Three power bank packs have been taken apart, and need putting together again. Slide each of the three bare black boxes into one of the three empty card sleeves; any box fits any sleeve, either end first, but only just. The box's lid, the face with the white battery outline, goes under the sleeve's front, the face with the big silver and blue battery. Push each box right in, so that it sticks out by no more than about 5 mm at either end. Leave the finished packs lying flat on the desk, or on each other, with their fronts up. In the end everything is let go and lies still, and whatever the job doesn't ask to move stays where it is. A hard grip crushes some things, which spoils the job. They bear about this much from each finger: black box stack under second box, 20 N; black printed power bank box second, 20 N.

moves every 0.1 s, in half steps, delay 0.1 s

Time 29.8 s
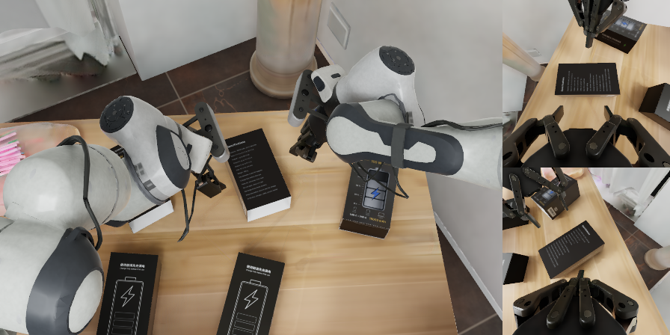C563 R523797411457590501523510597000e607686319 L483797399541590515534501406087e434664302

R487502518501504506500 L499500492
R487502516499504506500 L499500492
R489502514 L499502492
R492498511 L500502490
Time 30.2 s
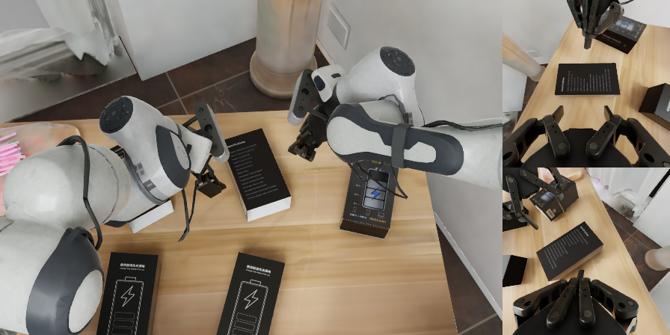C563 R522798412456590502524510597000e607688320 L483797399541590515534500406087e434664302

R495498505 L500502490
R498496500 L499500492
R498494498 L499500494
R501496496 L499498496
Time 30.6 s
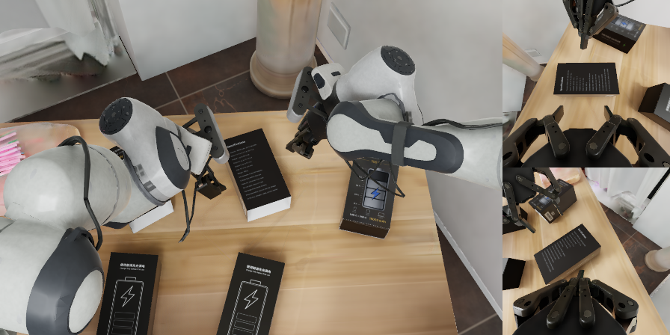C563 R521798414454589502525511596000e608690321 L483798399542590515534500406087e434664302

R503496494 L498496498
R505498495 L498496498
R505500495 L498494498
R505500495 L498494498
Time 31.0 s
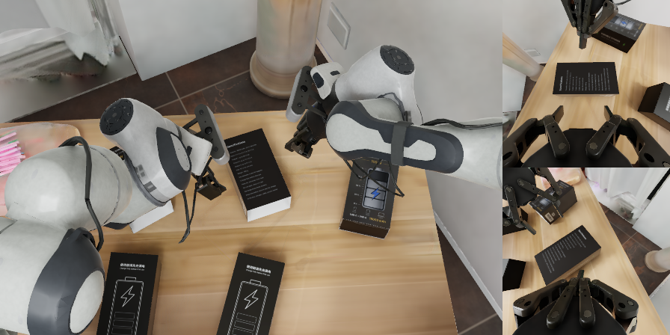C563 R521798414454589502525511596000e608690321 L483798398541590515534500406087e434664302

R505500495 L498494498
R505500495 L500496498
R505500497 L500496498
R505498497
R505498497
R504498499
